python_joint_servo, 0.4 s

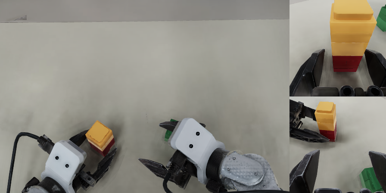R joints -16 -32 17 -31 19 43 38, 256 -17 67, 37 79 -49, 90 -43 -1, 63. L joints 11 22 -9 -27 -10 21 -19, 263 80 26, 79 -52 -32, -55 -84 1, 52. Camera 84 -8 685, 38 2 -92, 6 -100 0
right.servo_j([-0.275, -0.560, 0.292, -0.541, 0.327, 0.751, 0.665])
right.gripper.move(0.063)
left.servo_j([0.194, 0.383, -0.163, -0.478, -0.167, 0.375, -0.337])
left.gripper.move(0.052)

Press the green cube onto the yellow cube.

right.servo_j([-0.277, -0.635, 0.163, -0.231, 0.362, 0.405, 0.933])
right.gripper.move(0.064)
left.servo_j([0.193, 0.395, -0.134, -0.571, -0.202, 0.474, -0.335])
